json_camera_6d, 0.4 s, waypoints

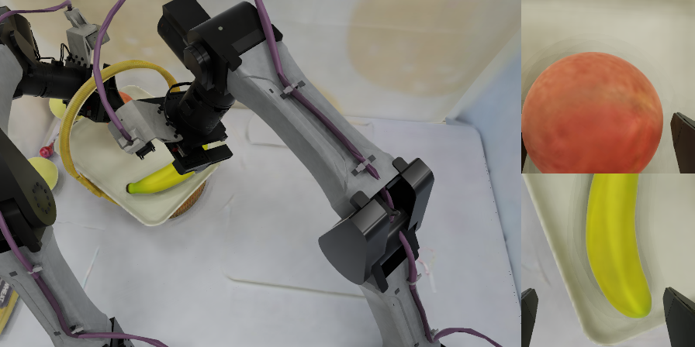R -120 -36 588, -56 54 63, -57 -80 18, 71. L -284 -127 722, 59 -5 80, 76 36 -54, 78. Camera 700, -1 -48 -88
{"right": {"position": [-0.120, -0.036, 0.588], "rotation": [-0.598, 0.259, -0.759, -0.571, -0.802, 0.176], "gripper": 0.071}, "left": {"position": [-0.284, -0.127, 0.722], "rotation": [0.268, -0.930, -0.251, 0.759, 0.365, -0.540], "gripper": 0.078}}

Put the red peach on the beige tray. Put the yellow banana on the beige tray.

{"right": {"position": [-0.121, -0.042, 0.585], "rotation": [-0.588, 0.266, -0.763, -0.565, -0.811, 0.153], "gripper": 0.072}, "left": {"position": [-0.328, -0.153, 0.651], "rotation": [0.275, -0.910, -0.310, 0.758, 0.404, -0.512], "gripper": 0.087}}
